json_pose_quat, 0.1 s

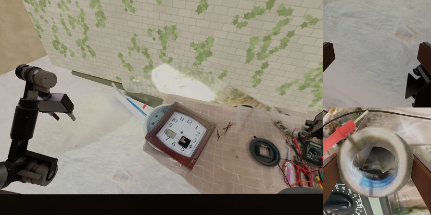R 513 -796 53, -1 0 -100, 77 -64 0, 53. L 554 471 152, -1 2 -100, -3 -100 -2, 74. Base. Camera 135 -6 807, 60 -1 -80, 0 -100 1
{"right": {"position": [0.513, -0.796, 0.053], "rotation": [0.001, -0.906, -0.424, 0.003], "gripper": 0.053}, "left": {"position": [0.554, 0.471, 0.152], "rotation": [0.010, -1.000, 0.014, 0.005], "gripper": 0.074}, "base": [0.000, 0.000, 0.000]}

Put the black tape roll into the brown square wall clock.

{"right": {"position": [0.514, -0.777, 0.083], "rotation": [0.001, -0.906, -0.423, 0.003], "gripper": 0.048}}
